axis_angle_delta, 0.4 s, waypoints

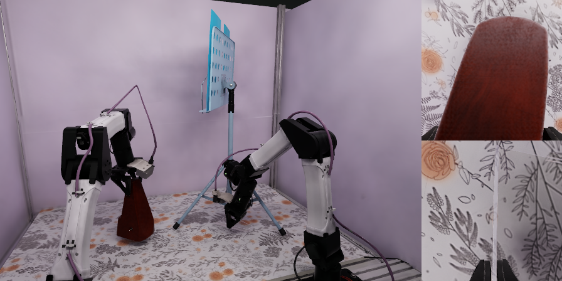R 334 -170 43, 24 25 -94, 69 -72 -1, 2. L 406 159 198, 6 -19 -98, -76 63 -17, 53. Camera -486 170 531, 93 -30 -20, -31 -95 0

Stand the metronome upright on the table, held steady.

right position: 0.2 0.1 0.1; rotation: 0.30 -0.95 0.01 0.4; gripper: 0.0
left position: 0.0 0.0 -0.4; rotation: 0.26 0.91 0.33 0.8; gripper: 4.2
